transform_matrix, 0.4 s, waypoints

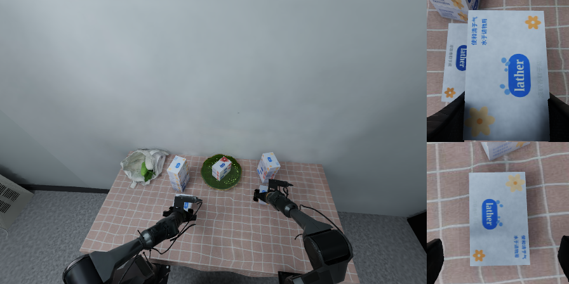R 360 -230 67, 43 -7 -90, -14 -99 1, 99. L 241 185 112, 53 -2 -85, -5 -100 -1, 56. Camera -43 29 962, 65 4 -76, 7 -100 1
right matrix: 0.891 -0.135 0.433 0.360 -0.118 -0.991 -0.067 -0.230 0.438 0.008 -0.899 0.067; gripper: 0.099
left matrix: 0.846 -0.054 0.530 0.241 -0.049 -0.999 -0.023 0.185 0.530 -0.006 -0.848 0.112; gripper: 0.056

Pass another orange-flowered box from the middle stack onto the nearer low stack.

right matrix: 0.891 -0.126 0.437 0.361 -0.110 -0.992 -0.062 -0.230 0.441 0.007 -0.897 0.045; gripper: 0.100
left matrix: 0.844 -0.053 0.533 0.255 -0.048 -0.999 -0.023 0.209 0.534 -0.006 -0.846 0.108; gripper: 0.016
